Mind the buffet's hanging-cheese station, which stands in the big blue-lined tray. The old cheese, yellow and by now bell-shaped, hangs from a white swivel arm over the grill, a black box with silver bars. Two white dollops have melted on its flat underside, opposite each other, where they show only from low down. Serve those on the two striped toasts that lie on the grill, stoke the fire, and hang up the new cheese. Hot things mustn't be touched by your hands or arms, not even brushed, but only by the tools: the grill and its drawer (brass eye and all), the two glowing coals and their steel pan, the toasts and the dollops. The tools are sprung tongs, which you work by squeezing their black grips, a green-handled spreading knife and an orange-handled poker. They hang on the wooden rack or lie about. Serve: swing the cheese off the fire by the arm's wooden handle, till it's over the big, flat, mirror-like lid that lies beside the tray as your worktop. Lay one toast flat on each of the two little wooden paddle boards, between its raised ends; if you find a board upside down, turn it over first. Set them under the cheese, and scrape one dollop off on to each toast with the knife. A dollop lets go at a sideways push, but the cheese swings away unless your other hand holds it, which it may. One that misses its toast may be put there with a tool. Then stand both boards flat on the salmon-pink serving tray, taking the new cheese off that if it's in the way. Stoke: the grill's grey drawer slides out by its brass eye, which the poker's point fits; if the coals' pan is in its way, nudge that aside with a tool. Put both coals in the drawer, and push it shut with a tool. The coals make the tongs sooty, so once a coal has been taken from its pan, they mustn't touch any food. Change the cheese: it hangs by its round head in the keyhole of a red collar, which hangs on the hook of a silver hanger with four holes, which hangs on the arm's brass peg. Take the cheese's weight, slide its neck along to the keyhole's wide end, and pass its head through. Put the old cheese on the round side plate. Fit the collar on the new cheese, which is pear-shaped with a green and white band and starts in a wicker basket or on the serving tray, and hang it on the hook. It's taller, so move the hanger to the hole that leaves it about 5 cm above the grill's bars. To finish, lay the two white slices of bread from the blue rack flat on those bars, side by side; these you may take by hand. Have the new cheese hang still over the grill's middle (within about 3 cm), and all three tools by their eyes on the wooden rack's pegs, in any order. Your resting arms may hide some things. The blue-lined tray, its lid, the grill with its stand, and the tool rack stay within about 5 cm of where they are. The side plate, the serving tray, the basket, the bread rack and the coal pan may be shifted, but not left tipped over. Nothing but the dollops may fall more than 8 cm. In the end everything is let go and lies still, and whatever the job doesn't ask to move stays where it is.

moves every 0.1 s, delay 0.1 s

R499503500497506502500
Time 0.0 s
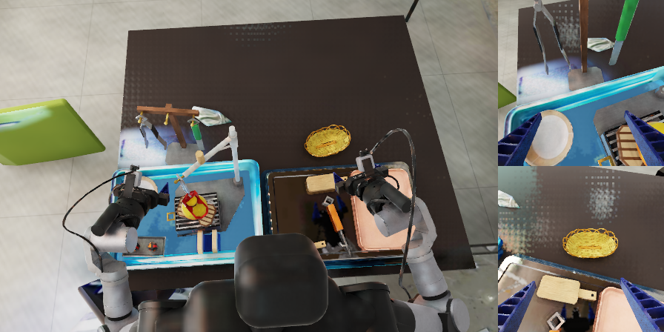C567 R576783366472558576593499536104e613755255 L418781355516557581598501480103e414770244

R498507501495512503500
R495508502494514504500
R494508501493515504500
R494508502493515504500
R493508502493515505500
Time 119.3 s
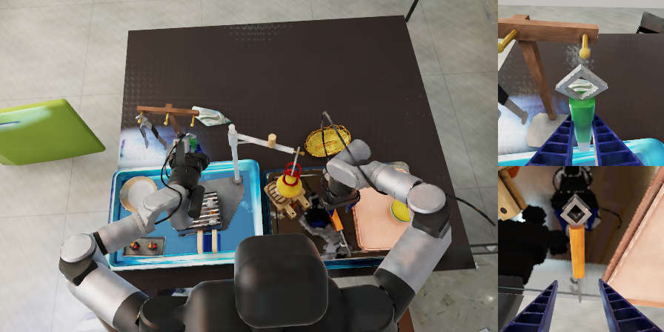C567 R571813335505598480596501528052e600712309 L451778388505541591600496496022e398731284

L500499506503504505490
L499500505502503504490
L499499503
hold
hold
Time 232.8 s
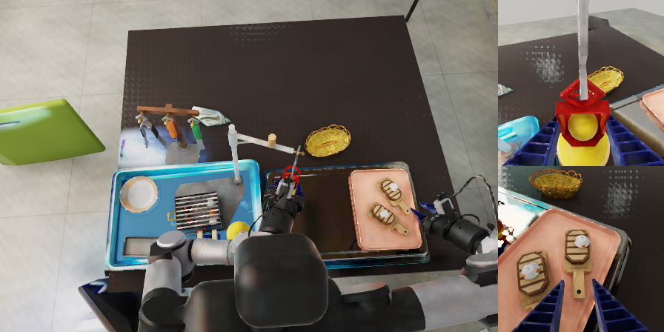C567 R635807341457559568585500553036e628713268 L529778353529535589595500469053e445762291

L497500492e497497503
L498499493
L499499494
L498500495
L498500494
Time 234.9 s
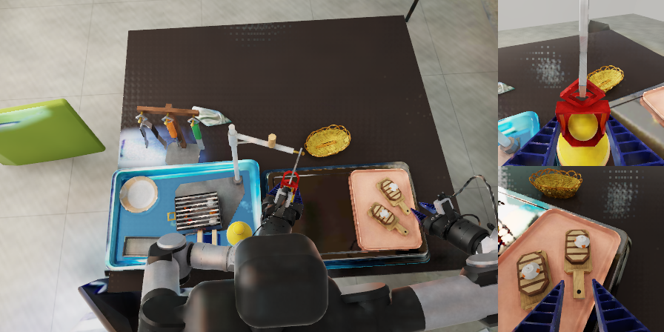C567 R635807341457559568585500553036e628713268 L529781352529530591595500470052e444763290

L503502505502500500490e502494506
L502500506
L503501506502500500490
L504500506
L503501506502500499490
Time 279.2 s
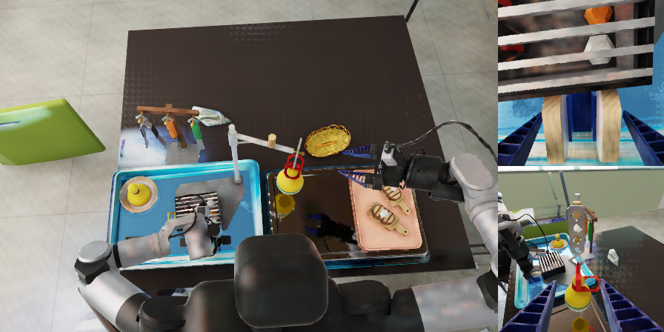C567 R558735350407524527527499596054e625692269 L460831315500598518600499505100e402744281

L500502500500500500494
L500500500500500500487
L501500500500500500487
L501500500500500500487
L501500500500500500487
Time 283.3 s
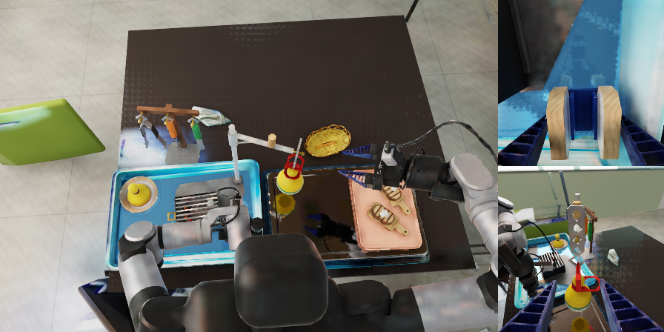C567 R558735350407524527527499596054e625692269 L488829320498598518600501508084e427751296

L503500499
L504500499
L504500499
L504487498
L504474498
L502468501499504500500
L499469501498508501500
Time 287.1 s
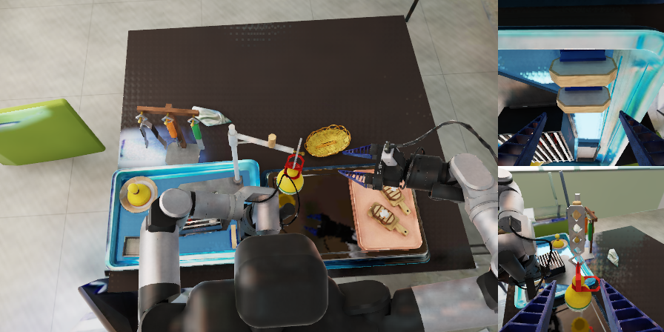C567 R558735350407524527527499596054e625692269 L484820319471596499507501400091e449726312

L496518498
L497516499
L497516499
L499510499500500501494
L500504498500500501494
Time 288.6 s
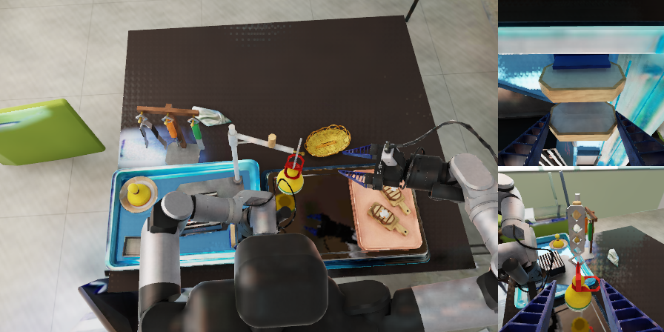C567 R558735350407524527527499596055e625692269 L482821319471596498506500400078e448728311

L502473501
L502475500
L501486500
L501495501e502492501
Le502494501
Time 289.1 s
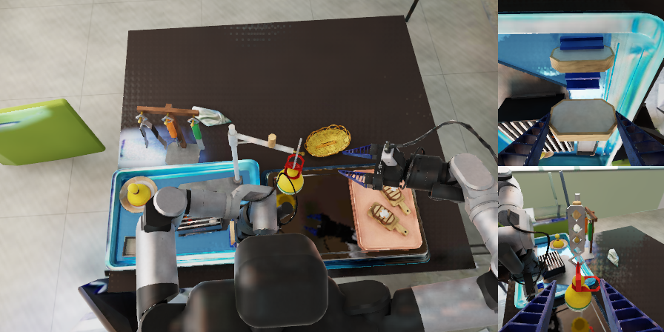C567 R558735350407524527527499596055e625692269 L483813318471596498506500400078e446722313

L500498501
hold
hold
L501498501503497495500
L502498501506494490500
L502498501507494487500
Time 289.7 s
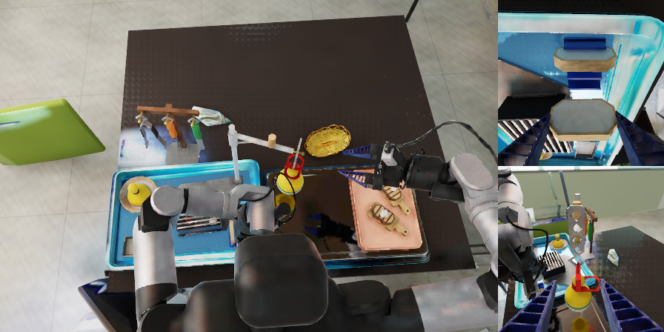C567 R558735350407524527527499596055e625692269 L483812320478597502511505401078e442720312

L503497499507494485500
L502497499508493485500
L502497498508493485500
L502497498508494485500
L502497499508494486500
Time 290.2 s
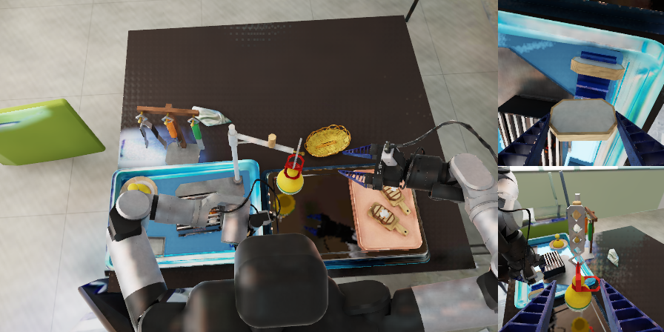C567 R558735350407524527527499596055e625692269 L484810321503598517527516405078e423719307

L501498499507493486500
L499498500507493485500
L496497502508493485500
L495497503508493486500
L493498504507493486500
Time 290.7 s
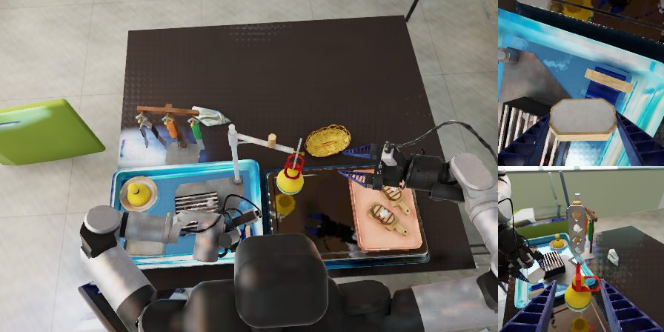C567 R558735350407524527527499596055e625692269 L483809324526590535544521413078e406721296

L491498505507493485500
L488498508507493485500
L487498508507493486500
L484498511508492486500
L482499511507492486500
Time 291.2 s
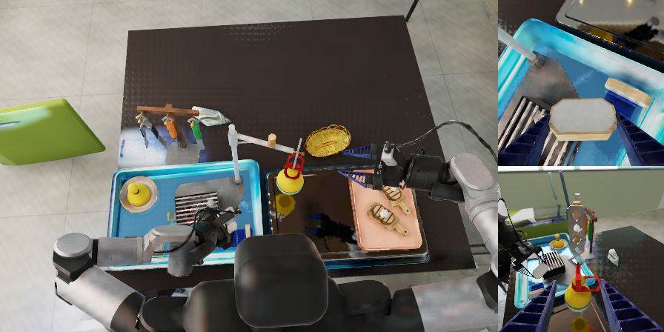C567 R558735350407524527527499596055e625692269 L477806329543574552560519423078e392724278

L478500514507492486500
L477499516508492486500
L475500517507492486500
L475500517507492486500
L473500518508491487500
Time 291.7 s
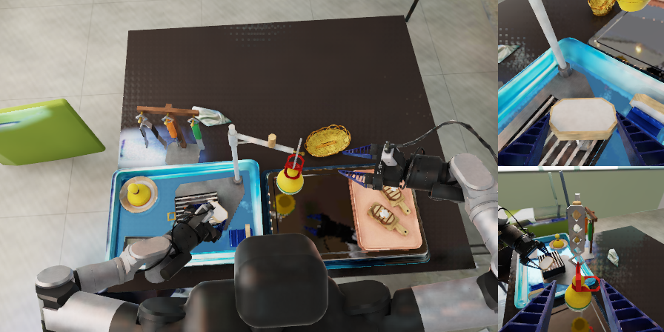C567 R558735350407524527527499596055e625692269 L467804338553551568574511434078e387732258

L473500518507491486500
L472501518507491486500
L473502517507491488500
L478503512504493492500
L487508507502496497500
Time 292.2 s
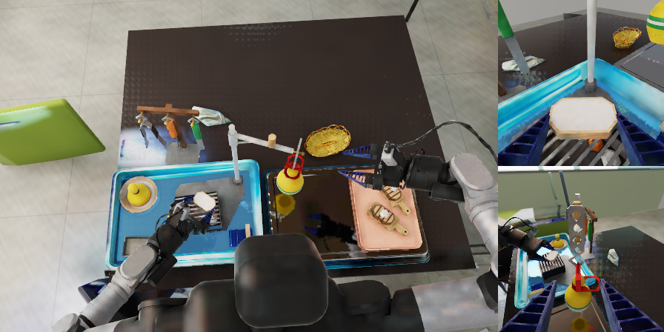C567 R558735350407524527527499596055e625692269 L457804346553530579583501444078e394750237

L494512503
L497512501500499499500
L497510502
L498508501
L498506501500499499500
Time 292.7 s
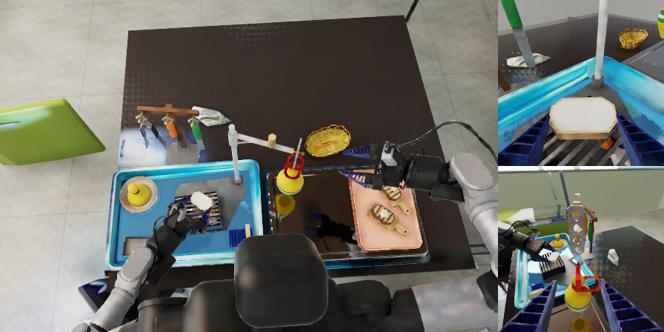C567 R558735350407524527527499596055e625692269 L455809346552529580584501445078e400757234

L498506501
L498507501
L499506500
L499504500
L499502501
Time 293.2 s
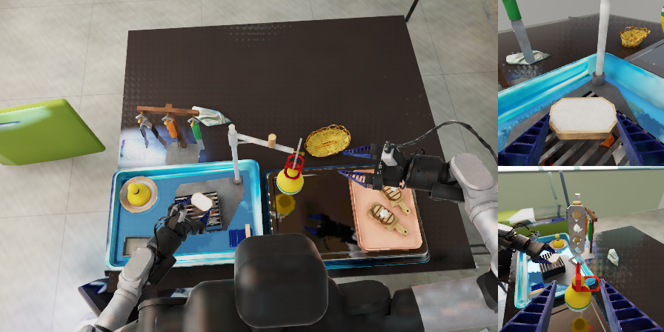C567 R558735350407524527527499596055e625692269 L455812347552528580584500445078e402760233

hold
hold
hold
hold
L500499500501500500521
L500499500501500500521
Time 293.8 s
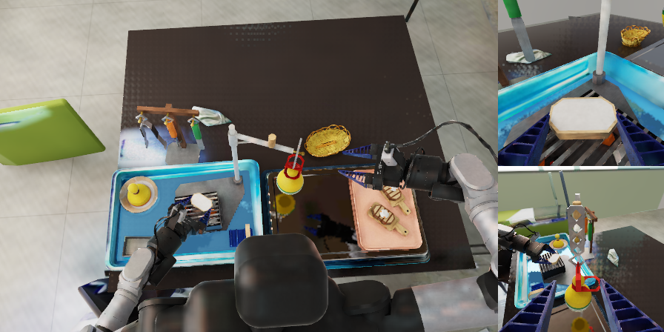C567 R558735350407524527527499596055e625692269 L455812347552528581584501445085e403760233

L499501500500500500513
L499502499
hold
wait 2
L497489497
L495477493
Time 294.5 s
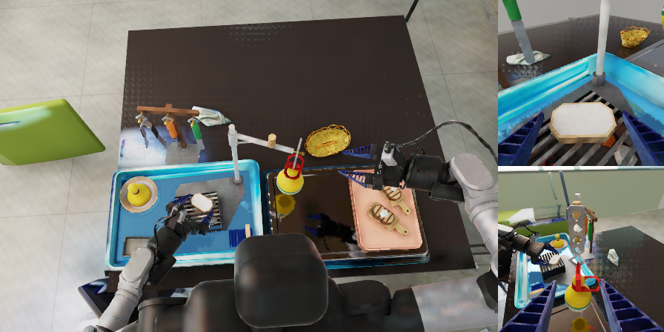C567 R558735350407524527527499596055e625692269 L454810346552528581584500446097e400756234

L501474489497502504500
L507477487495504508500
L517487488494508512500
L522498489492509514500
L522502489491509515500
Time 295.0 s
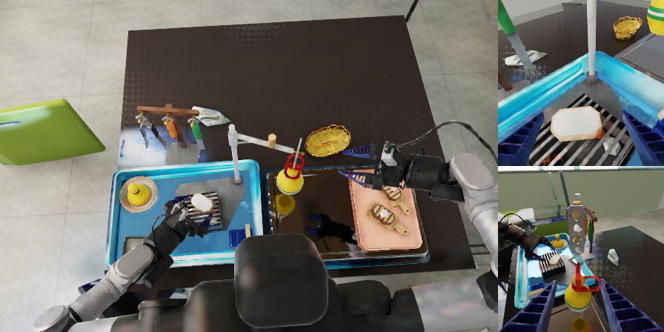C567 R558735350407524527527499596055e625692269 L458803341552544573579507439097e387735247

L521502490492509515500
L520501491492509515500
L520501491492509515500
L519500491492509515500
L520500491492509515500
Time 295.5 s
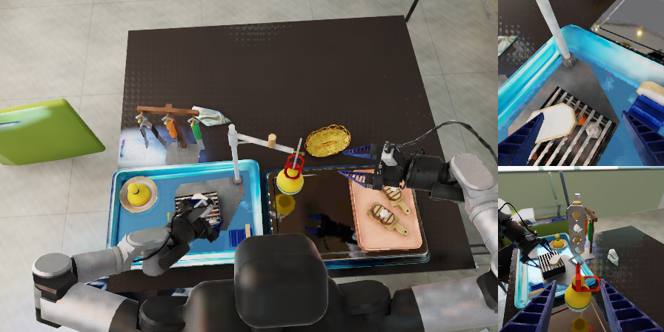C567 R558735350407524527527499596055e625692269 L467805336546569556566516426097e389718273

L520501492492509515500
L520501493492509514500
L519500493493508514500
L517501494493508515500
L518502493492508515500
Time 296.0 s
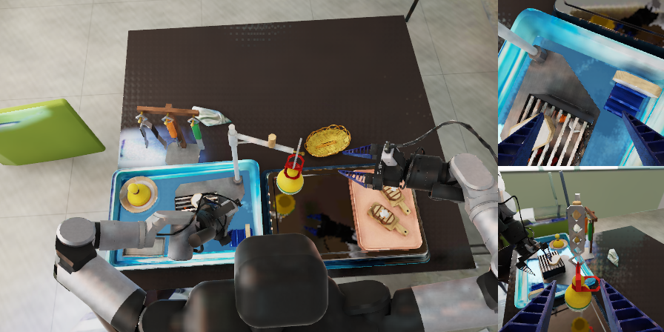C567 R558735350407524527527499596055e625692269 L477807330532588536548518414097e402712293

L517501495493508515500
L517501495493508515500
L517501495493508515500
L517501495492508515500
L517501495492508515500
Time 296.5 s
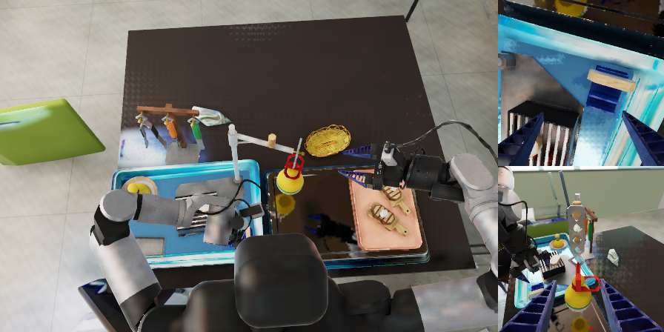C567 R558735350407524527527499596055e625692269 L486809325510598518530514406097e424709308

L517501497493507515500
L517501496493507515500
L510500499496504508500
L509500500497503507500
L508501497496504509500
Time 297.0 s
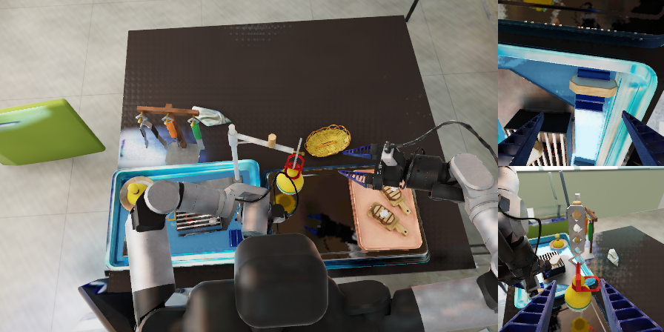C567 R558735350407524527527499596055e625692269 L493809322489599506516508402097e446710313

L511501498496504508500
L505500500498502506500
L505500500498502505500
L505500499498502504500
L505500499498502504500
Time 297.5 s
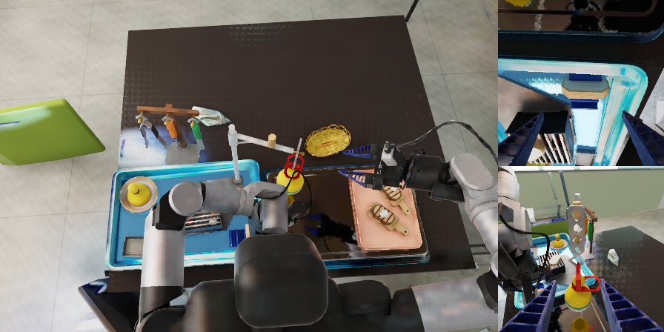C567 R558735350407524527527499596055e625692269 L497810320479598501510503401097e458712313

L504500499498502505500
L505500499498502505500
L504500499498501504500
hold
L500499502
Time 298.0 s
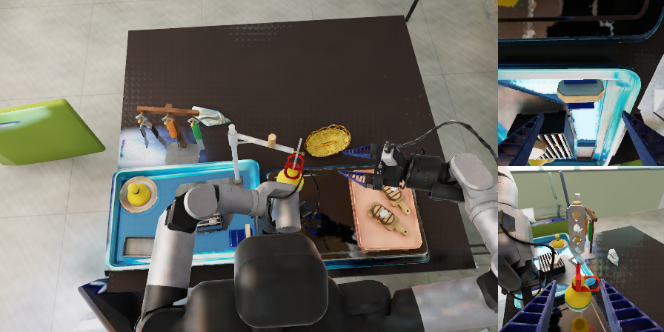C567 R558735350407524527527499596055e625692269 L499810319473596498507500400097e464714312

hold
hold
hold
L497509501
L494520501
L492527499
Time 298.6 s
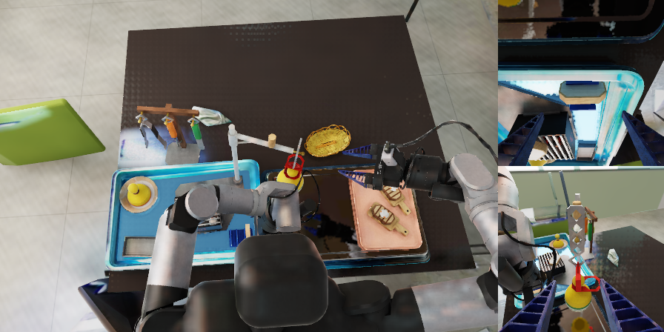C567 R558735350407524527527499596055e625692269 L498814320473596498507500400097e464716312

L492528499
L494523499
L495518499
L497516500e495518498
L496516500e494520497
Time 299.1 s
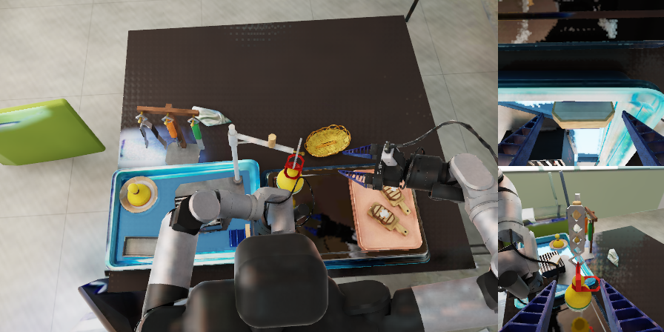C567 R558735350407524527527499596055e625692269 L496825320472596499507501400097e464723311

L499510497499499499494
L499503498500500500494
L500501500500500500489
L499501500500500500489
L499501500500500500489
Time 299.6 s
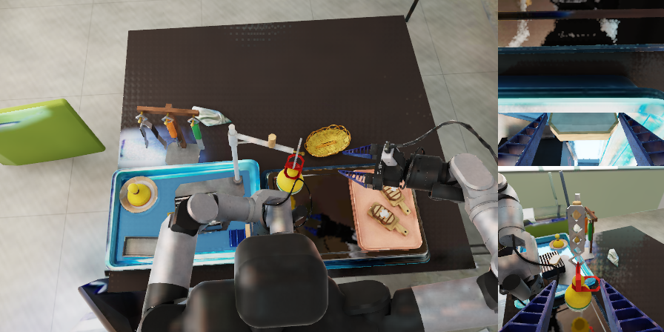C567 R558735350407524527527499596055e625692269 L495827320473596498507500400084e463727311

L499501500500500500489
L499501500500500500489
L499501500500500500489
L499501500500500500494
L499501500500500500494
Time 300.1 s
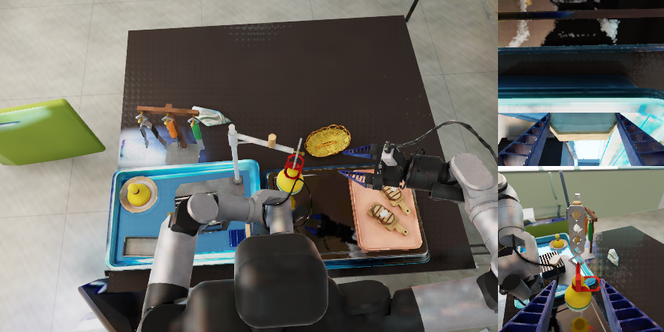C567 R558735350407524527527499596055e625692269 L495827319473596498507500400078e463726311

L499491500500500500494
L499482500500500500504
L501474501
L501472500
L501473501
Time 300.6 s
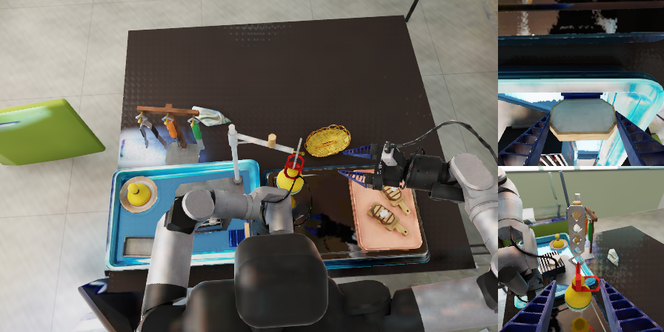C567 R558735350407524527527499596055e625692269 L495818319473596498507500400078e461722312

L501475501
L501486501
L501495500
hold
hold
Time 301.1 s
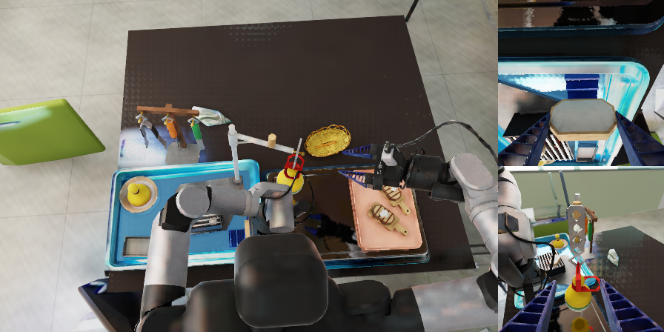C567 R558735350407524527527499596055e625692269 L495813319473596498507500400078e457717313

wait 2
L494496503503497495500
L488493504506494490500
L484491504508494487500
L484491501508494486500
L483491501508494485500
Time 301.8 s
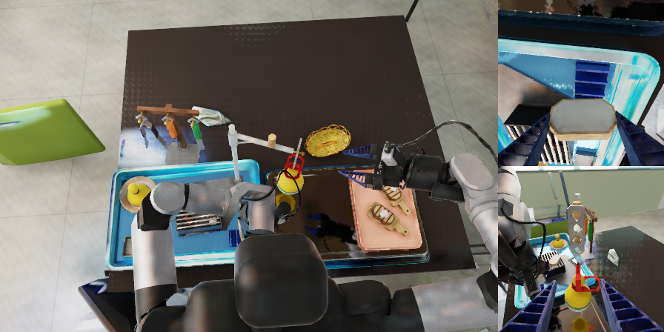C567 R558735350407524527527499596055e625692269 L489809322489599508518510402078e441713312

L484491501507494485500
L483491501507494486500
L484491502508493486500
L483492501508493485500
L483493500507494485500
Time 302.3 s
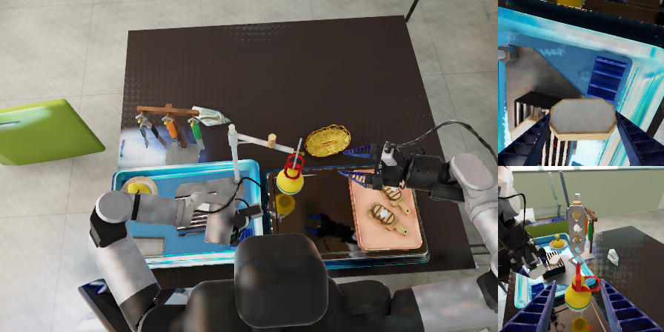C567 R558735350407524527527499596055e625692269 L480803325514596524534518408078e414709302

L483495500507493486500
L483496502508493486500
L483497501508493485500
L482498501507493485500
L482500500507493486500
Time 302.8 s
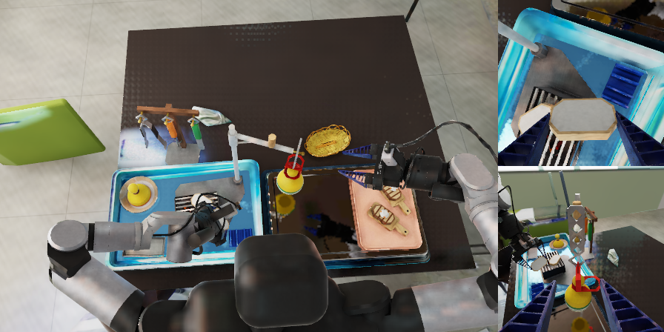C567 R558735350407524527527499596055e625692269 L471800328535584542551520416078e394709283

L482501502507492486500
L482503501507493486500
L480504502507493486500
L479506502507492486500
L479507502507492486500
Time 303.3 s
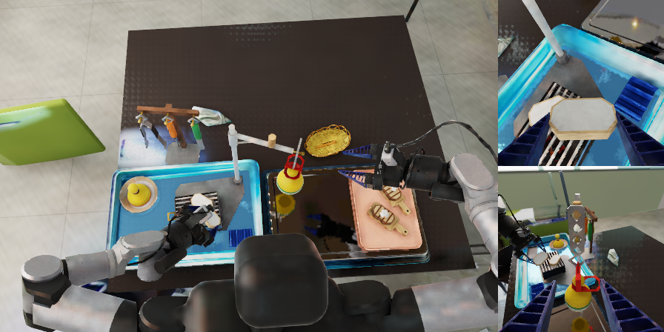C567 R558735350407524527527499596055e625692269 L463800331549564560567517428078e385714263

L478508502507492486500
L477509503507492487500
L480508503507492486500
L482508501504494492500e506536453
L491504502504496492500e522557438
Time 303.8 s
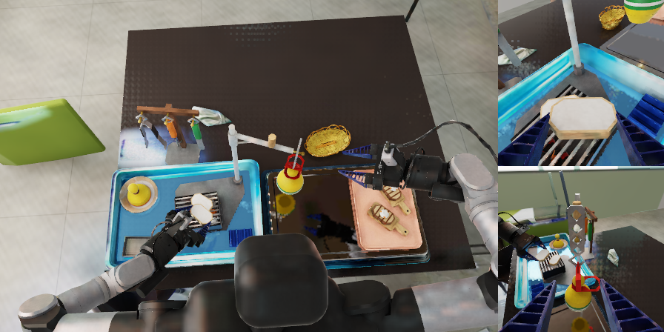C567 R558735350407524527527499596055e625692269 L455802333554544572577509437078e386730241

L485504502503495493500
L475507504504491492500e555566435
L481507502504494495500e547550456
L479508502504492491500e548541471
L487505503503496493500
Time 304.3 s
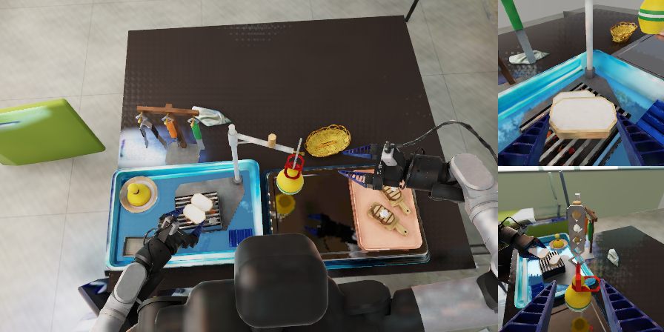C567 R558735350407524527527499596055e625692269 L449803334554529579582503443078e402753219

L492511501501497497500
L497512501
L499513500
L498509501
L499507501500499499500
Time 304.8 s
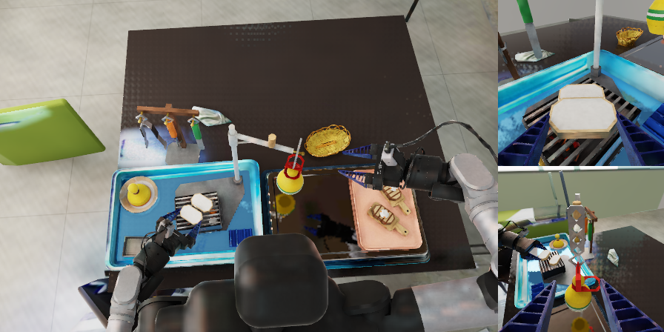C567 R558735350407524527527499596055e625692269 L447809334552527581584501445078e411761216

L499506500
L500506500
L500506501
L500506500
L500505500
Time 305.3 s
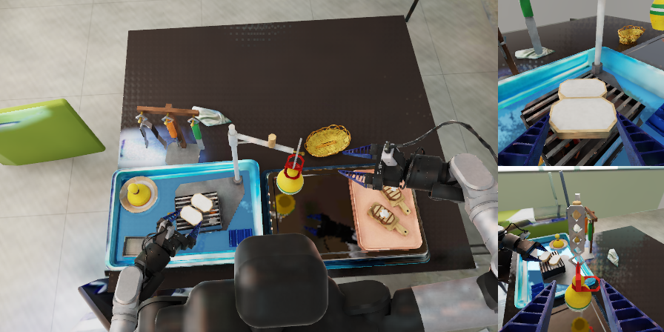C567 R558735350407524527527499596055e625692269 L447812334552527581584501446078e413763217

L500502500
hold
hold
hold
L500500500500500499521
L500500500500500499521
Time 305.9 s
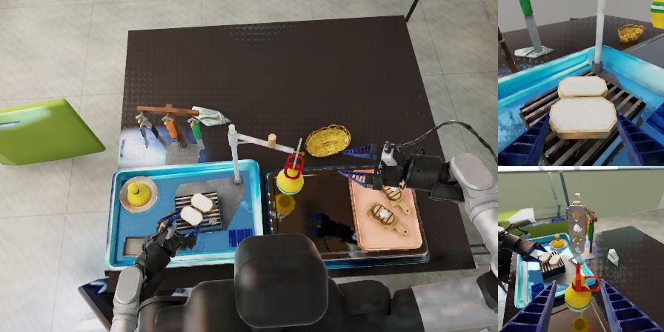C567 R558735350407524527527499596055e625692269 L447812334552527581584500446084e413763217

L500501500500500500513
hold
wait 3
L498490497
L496479494
L494474492
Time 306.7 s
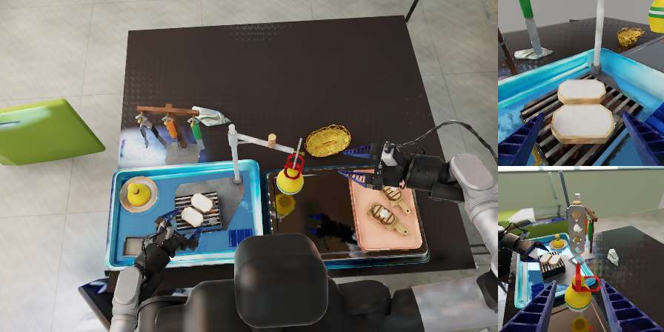C567 R558735350407524527527499596055e625692269 L446808333552526581584500446097e412762216

L495474492
L497485495
L499496497
hold
hold
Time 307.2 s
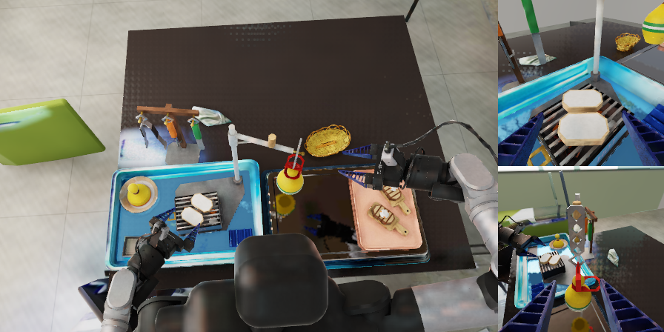C567 R558735350407524527527499596055e625692269 L445801331552526581584500446097e407755213

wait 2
Le488491504
Le477482509
L501502499e474479512
L502502500e476479515
L502502499e477480517
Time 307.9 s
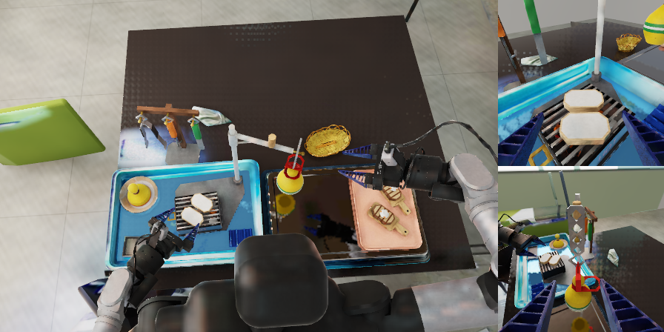C567 R558735350407524527527499596055e625692269 L445801332552526582584500446097e399748217

L502502499e480481517
L501502499e482482518
L502501499e483482520
L502501499e484481523
L502501499e485480526
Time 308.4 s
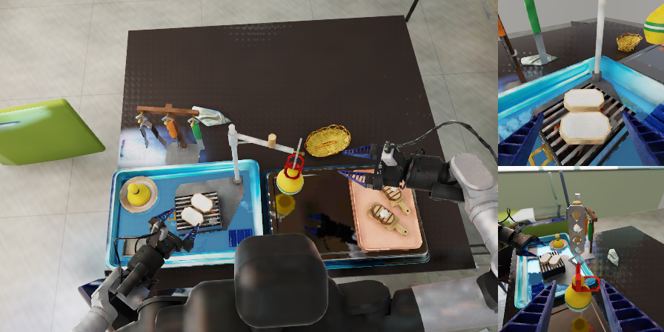C567 R558735350407524527527499596055e625692269 L445801331551526582585500447097e390738226

L502501499e486480528
L502501499e489482527
L502501500
hold
hold
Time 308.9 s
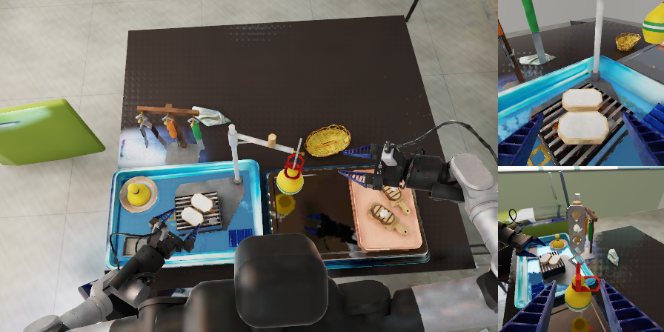C567 R558735350407524527527499596055e625692269 L445801331552527581584500446097e385732234

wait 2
L506490504498499501500
L512481507495498502500
L517476508495498501494
L512481504497499501494
L511477505496498501500e554564452
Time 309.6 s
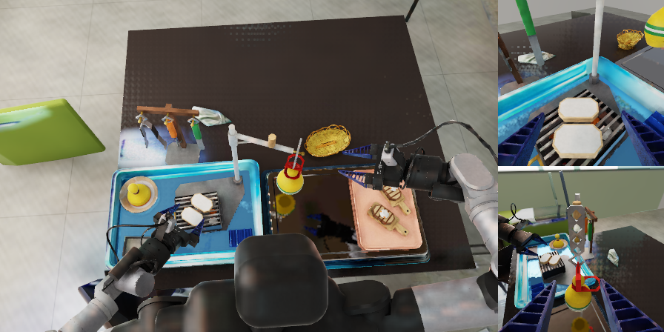C567 R558735350407524527527499596055e625692269 L451794334550533580585499447092e391740227

L512474509494496503500e554563473
L511467514494493504500e542550498
L514464515495495504494
L518466512495497504494
L519467512495498504492
